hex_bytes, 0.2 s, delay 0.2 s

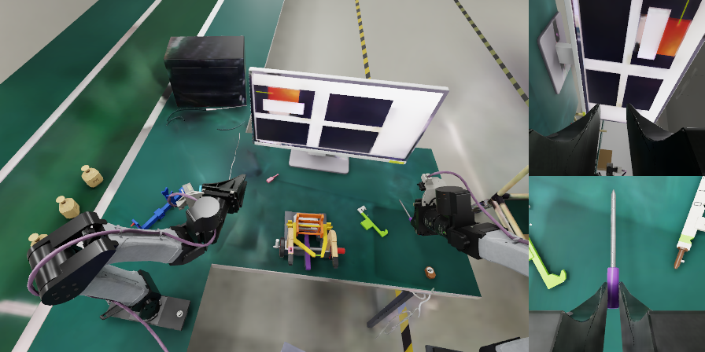R 455 792 433, -2 70 72, 100 -5 7, 10. L -66 668 493, 21 9 97, -7 -99 10, 24. Camera 869, 0 79 61, 100 0 0

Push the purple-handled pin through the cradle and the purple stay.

83B7507F29527A06F4FFF800800800800800800B95
